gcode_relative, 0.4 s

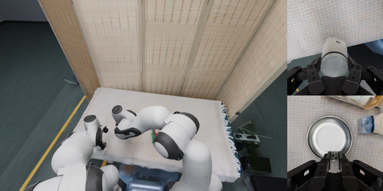R 421 183 92, 11 -1 -99, -2 -100 1, 15. L 250 349 117, -16 7 -98, -37 -93 0, 55. Camera -59 -11 1091, 64 4 -76, 5 -100 -1

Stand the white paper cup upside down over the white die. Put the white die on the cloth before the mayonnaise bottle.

T1 G91 G1 X-38.1 Y-42.5 Z-4.4 A0.0 B0.0 C-4.9 S0.1
